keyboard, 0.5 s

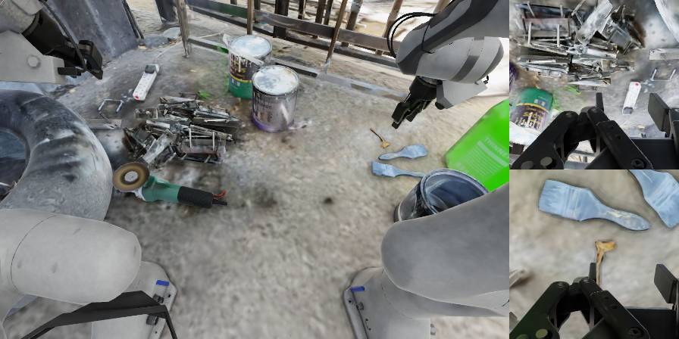R 467 566 573, -1 100 0, -88 0 -48, 62. L -354 306 459, -2 88 47, -100 -4 4, 50. Camera 701, -1 82 57, 100 1 0

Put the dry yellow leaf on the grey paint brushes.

esc
